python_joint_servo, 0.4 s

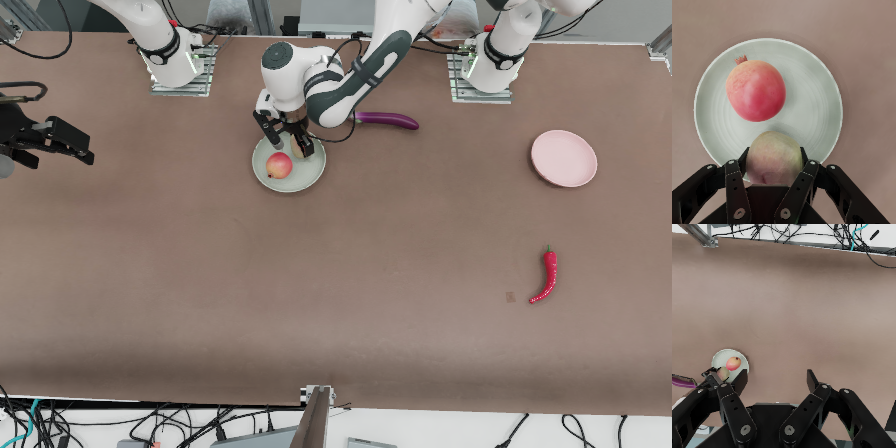R joints 14 6 -5 -87 2 91 4, 571 -427 442, -5 2 -100, 7 -100 -2, 89. L joints -44 46 -24 -93 23 130 -22, 287 -90 46, 0 2 -100, -84 -54 -1, 72. Camera 838 25 932, -32 0 -95, -2 100 0
right.servo_j([0.240, 0.104, -0.082, -1.522, 0.031, 1.591, 0.066])
right.gripper.move(0.089)
left.servo_j([-0.764, 0.795, -0.419, -1.616, 0.404, 2.273, -0.383])
left.gripper.move(0.072)

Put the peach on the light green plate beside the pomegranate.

left.servo_j([-0.766, 0.810, -0.414, -1.620, 0.411, 2.311, -0.389])
left.gripper.move(0.033)
